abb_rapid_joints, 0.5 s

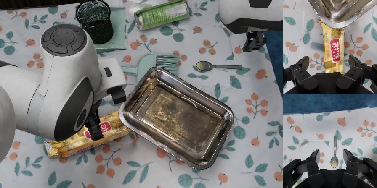R joints -17 15 12 -125 -7 140 48, 559 -299 130, 0 -2 -100, -100 5 0, 50. L joints 3 3 -24 -150 3 152 6, 396 96 89, -3 1 -100, -96 -27 2, 84. Camera 107 2 872, 40 -4 -92, -9 -100 0
T_ROB_R: MoveAbsJ [-16.6,15.5,12.1,-124.5,-6.6,139.7,47.7], vmax, fine, tool0;
T_ROB_R: g_MoveTo 50.2;
T_ROB_L: MoveAbsJ [3.4,3.5,-24.1,-150.3,2.9,151.6,6.0], vmax, fine, tool0;
T_ROB_L: g_MoveTo 84.0;

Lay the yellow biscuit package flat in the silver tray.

T_ROB_R: MoveAbsJ [-16.9,13.6,12.5,-126.4,-4.1,139.3,45.3], vmax, fine, tool0;
T_ROB_R: g_MoveTo 50.3;
T_ROB_L: MoveAbsJ [3.6,1.7,-24.3,-155.3,2.4,156.8,3.8], vmax, fine, tool0;
T_ROB_L: g_MoveTo 83.5;
